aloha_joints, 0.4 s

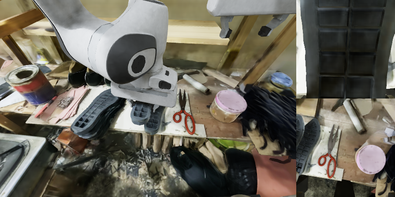R joints 0 -39 1 -158 0 120 44, 334 -224 329, 2 -1 -100, 4 -100 1, 78. L joints -19 6 -15 -156 7 156 20, 312 12 103, -7 7 -100, -27 -96 -5, 55. Camera 39 7 437, 68 -3 -74, -4 -100 0
[-0.332, 0.109, -0.262, -2.717, 0.120, 2.721, 0.350, 0.71, 0.001, -0.676, 0.020, -2.758, 0.003, 2.102, 0.766, 1.00]

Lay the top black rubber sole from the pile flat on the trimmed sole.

[-0.388, 0.274, -0.230, -2.610, 0.215, 2.784, 0.227, 0.20, 0.001, -0.676, 0.020, -2.758, 0.003, 2.102, 0.766, 1.00]
